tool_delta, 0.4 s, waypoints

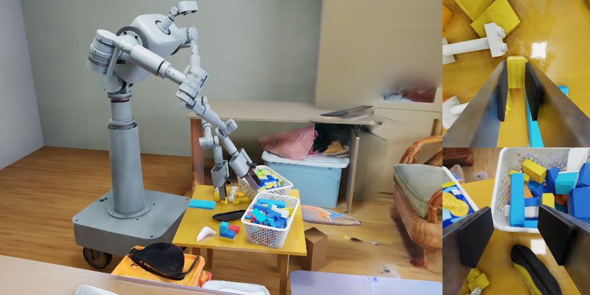R 169 811 1704, 58 81 -13, -26 3 -97, 52. L 11 945 1839, 12 99 -3, -30 1 -95, 18. Camera 983, 0 34 94, 100 0 0

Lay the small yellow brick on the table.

R496501535495497503499 L505503506499501499520
